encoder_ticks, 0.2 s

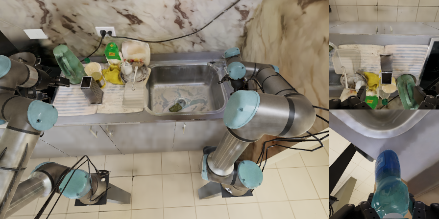R joints 75 -79 106 -96 -118 130, 425 -490 378, -43 -37 -82, 66 -75 0, 61. L joints 72 -126 111 -103 -82 -16, 378 443 650, 48 0 -88, 0 100 0, 88. Camera -122 -4 1257, 50 -2 -86, -5 -100 -1
2900,1150,3254,959,705,3522,61,2871,618,3312,876,1115,1868,88

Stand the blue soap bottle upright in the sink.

2920,1140,3229,1003,711,3542,22,2871,618,3312,876,1115,1868,88
